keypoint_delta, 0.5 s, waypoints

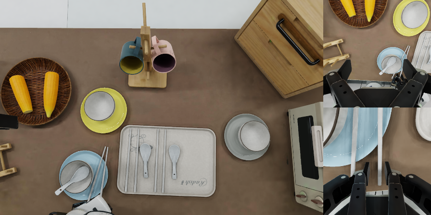R -217 876 -231, 1 100 0, 99 -1 -11, 29. L -379 537 36, 0 100 0, 100 0 6, 88. Camera 904, 2 99 15, 100 -2 0

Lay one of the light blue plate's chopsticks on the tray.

R503500499528500497471501503
